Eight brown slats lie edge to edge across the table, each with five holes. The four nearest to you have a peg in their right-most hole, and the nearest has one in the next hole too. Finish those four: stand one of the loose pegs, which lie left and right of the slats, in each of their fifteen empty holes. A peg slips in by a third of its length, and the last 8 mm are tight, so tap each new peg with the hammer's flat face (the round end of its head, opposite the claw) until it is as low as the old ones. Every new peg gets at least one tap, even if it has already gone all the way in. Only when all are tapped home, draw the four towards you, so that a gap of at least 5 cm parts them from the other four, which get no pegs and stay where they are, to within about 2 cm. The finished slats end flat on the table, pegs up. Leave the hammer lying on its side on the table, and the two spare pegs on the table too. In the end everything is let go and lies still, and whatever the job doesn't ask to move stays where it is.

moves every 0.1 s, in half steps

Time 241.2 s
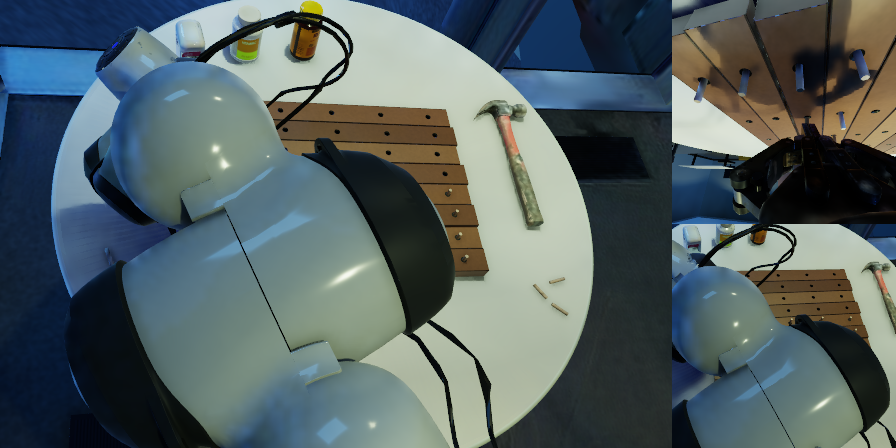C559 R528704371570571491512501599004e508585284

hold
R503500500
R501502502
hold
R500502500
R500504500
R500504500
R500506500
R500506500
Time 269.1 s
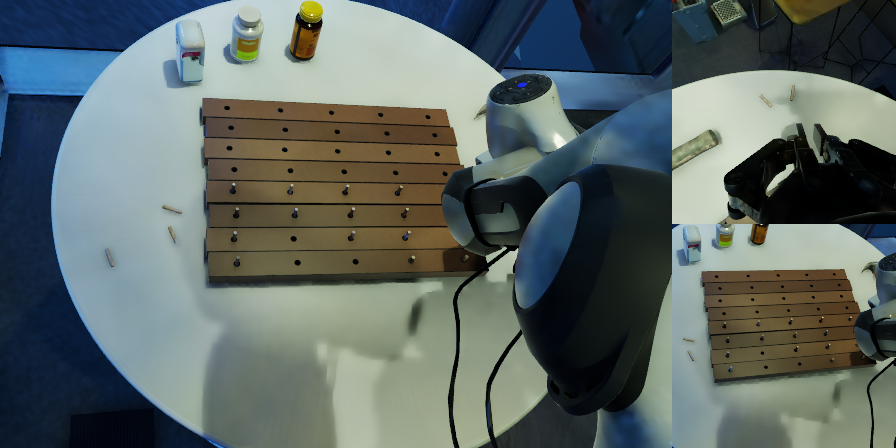C559 R622696348549584476458498409018e564563278

R554538498489522473500
R547538498490518475500
R543534499493516478500
R533524500494514482500
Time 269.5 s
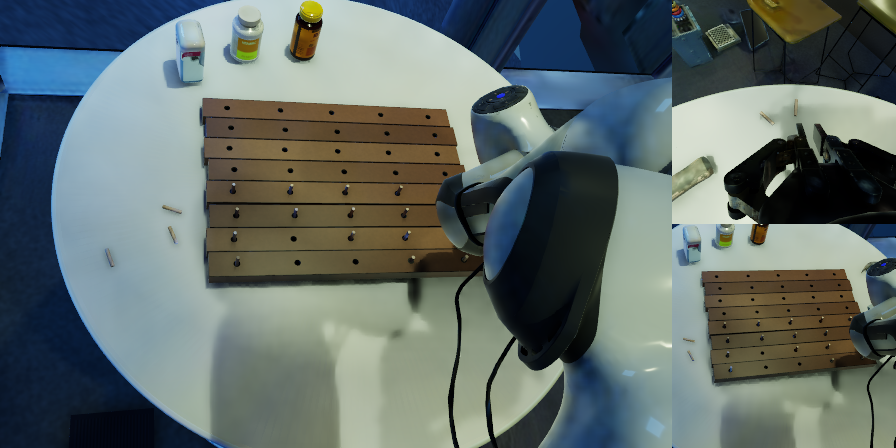C559 R628702347555577468452498412018e564570285

R527520499496512485500
R524514499497512487500
R520512497497510487500
R518510496499510488500
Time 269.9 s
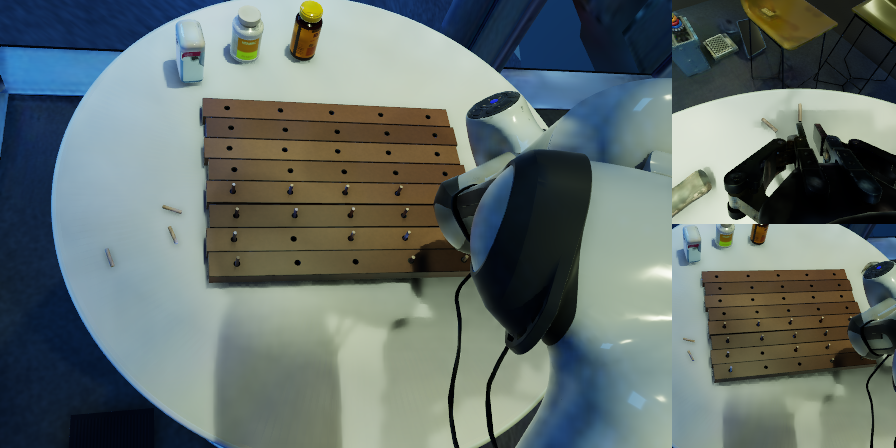C559 R631705347557574465450498413018e564574288

R515512496499510488500
R513514497499508488500
R512512496498508491500
R509510495498508491500
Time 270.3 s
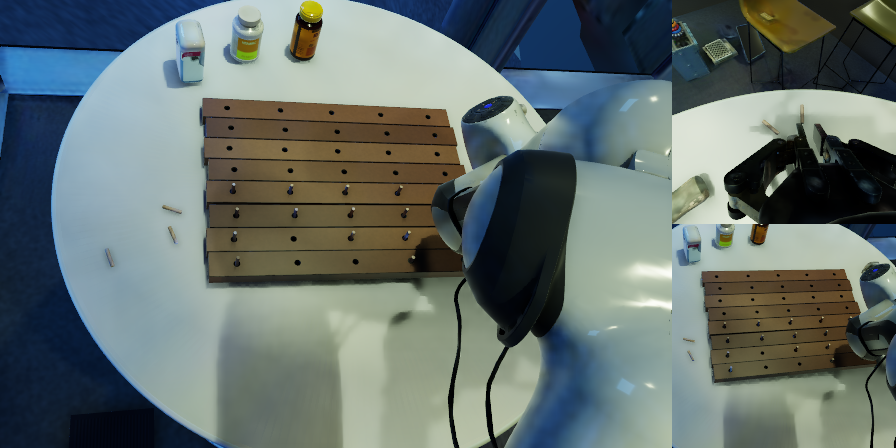C559 R632707347559572464449498414018e564576290

R508508497499508493500
R506504498501508494500
R505500496501506494500
R503498495501506494500
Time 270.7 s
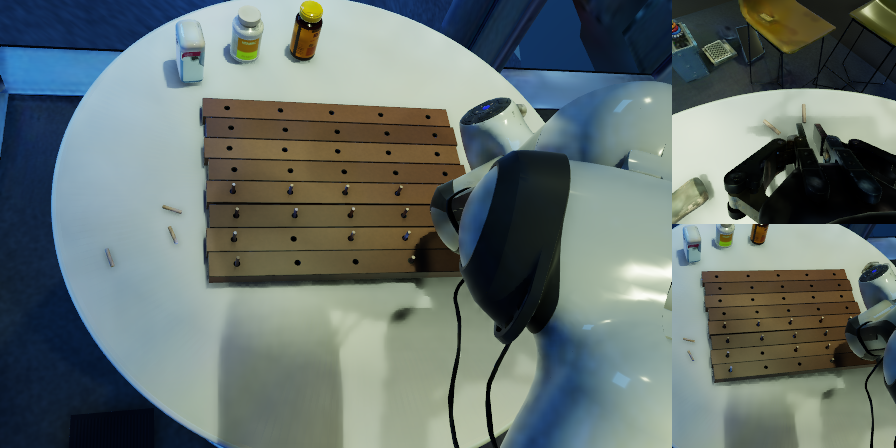C559 R633708347559572463449498414018e564577291

R503498495501506494500
R503498495501506494500
R503498495501506494500
hold
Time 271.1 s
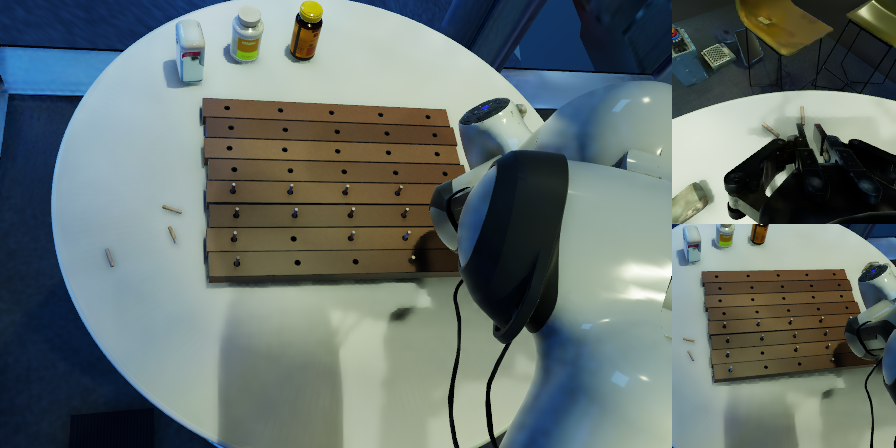C559 R633708347560571462447499415018e564578291

hold
hold
hold
hold
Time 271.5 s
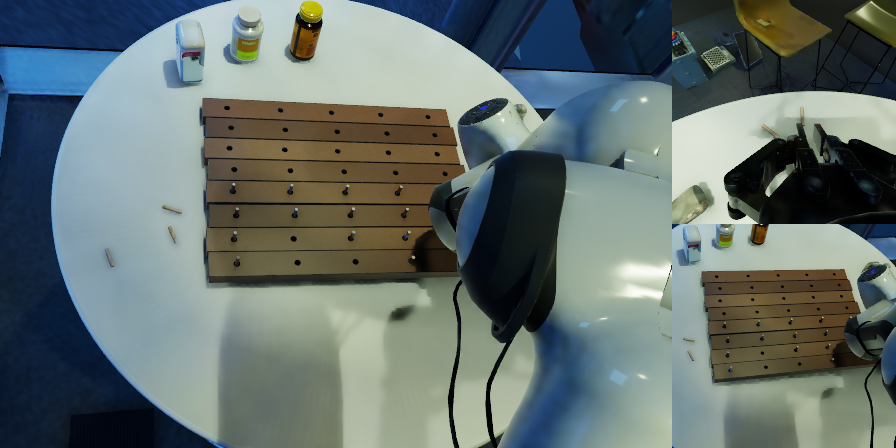C559 R633708347560570461446500416018e564578291

hold
R512502493501496502500
R522506485501494502500
R522506485501494502500
R519514482502492503500
